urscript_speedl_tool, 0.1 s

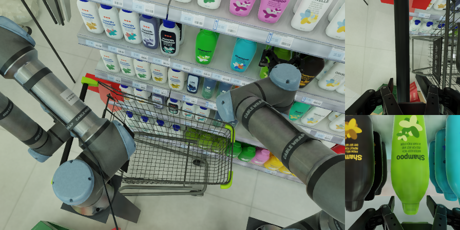R 380 835 592, 29 21 93, -95 0 30, 70. L -459 1302 477, 0 100 3, 99 0 -14, 62. Camera 1022, 0 92 38, 100 0 0

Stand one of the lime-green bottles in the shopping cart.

speedl(in_tool([0.000, 0.000, 0.000, 0.00, 0.00, 0.00]), a=5) # right
rq_move(172) # right
speedl(in_tool([0.002, 0.001, -0.005, 0.00, 0.00, 0.00]), a=5) # left
rq_move(75) # left
